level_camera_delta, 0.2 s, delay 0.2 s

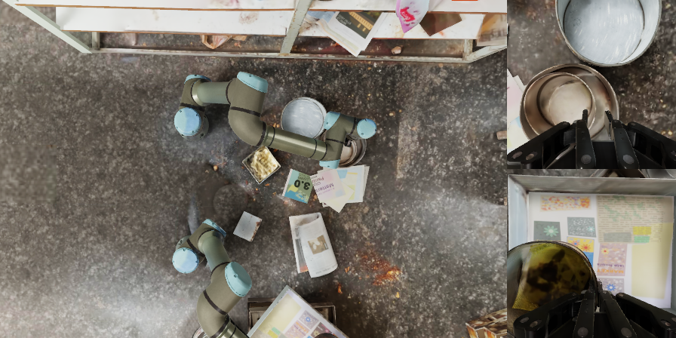R 307 1718 -800, -1 100 0, -76 0 65, 5. L 480 1880 115, 0 100 1, 23 -1 97, 30. Camera 1995, 3 100 -3, 100 -3 0

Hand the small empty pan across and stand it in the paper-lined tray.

R504547501500500500495 L498561500500500500501
